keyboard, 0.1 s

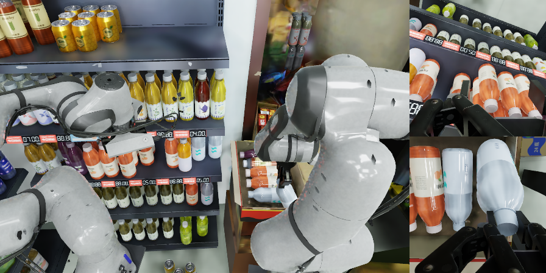R 294 842 656, 3 100 -4, -2 -4 -100, 29. L -267 682 666, -10 97 24, -92 0 -38, 74. Camera 1022, 0 68 74, 100 0 0

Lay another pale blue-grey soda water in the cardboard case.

R> a3 f6 x29
